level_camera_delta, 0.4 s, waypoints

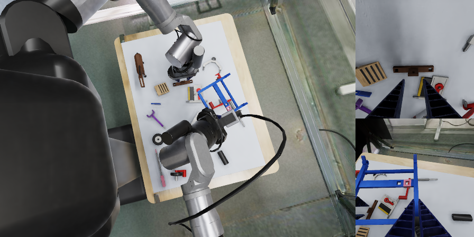R 161 793 135, 55 69 46, 51 15 -84, 9. L 24 945 334, 0 100 0, 98 0 21, 36. Camera 995, 0 99 17, 100 0 0

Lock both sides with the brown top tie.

R500500500500500500491 L499526500500500500501
